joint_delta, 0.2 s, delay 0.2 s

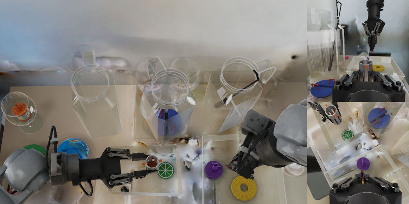R joints -86 -66 24 129 101 -12 -21, 316 -221 115, 4 21 -98, 87 -48 -6, 7. L joints 51 -41 11 -108 -32 -1 43, 329 -39 99, 10 -98 -17, -100 -10 0, 31. Camera 115 -36 962, 40 -1 -92, -2 -100 0

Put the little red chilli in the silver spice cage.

R462553566449366641388493 L500500500500500500500487
